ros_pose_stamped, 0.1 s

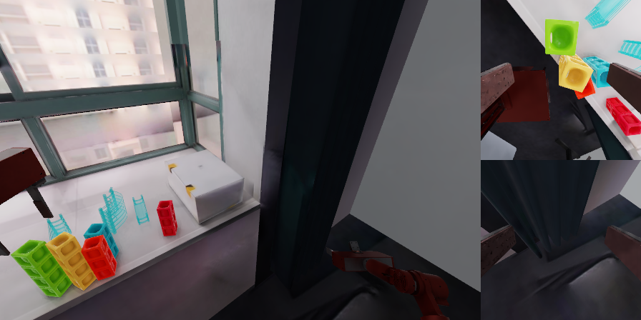R 613 -402 -100, 76 1 -65, 1 -100 0, 94. L 405 485 241, 2 0 -100, 100 -3 2, 94. Base. Head 0 28. Camera 101 1 593, 88 1 -48, 1 -100 0
right_pose: {position: {x: 0.6127, y: -0.4024, z: -0.0998}, orientation: {x: -0.909, y: -0.006, z: -0.418, w: 0.002}}
right_gripper: {position: 0.0940}
left_pose: {position: {x: 0.4049, y: 0.4854, z: 0.2413}, orientation: {x: 0.716, y: 0.698, z: 0.005, w: 0.006}}
left_gripper: {position: 0.0940}
base: {forward: 0.0000, left: 0.0000, turn_left: 0.000}
head: {pan: 0.000, tilt: 0.492}

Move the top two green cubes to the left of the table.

right_pose: {position: {x: 0.6128, y: -0.4023, z: -0.0998}, orientation: {x: -0.909, y: -0.006, z: -0.417, w: 0.001}}
left_pose: {position: {x: 0.4051, y: 0.4852, z: 0.2415}, orientation: {x: 0.717, y: 0.697, z: 0.006, w: 0.006}}
base: {forward: 0.0103, left: 0.0001, turn_left: -0.017}
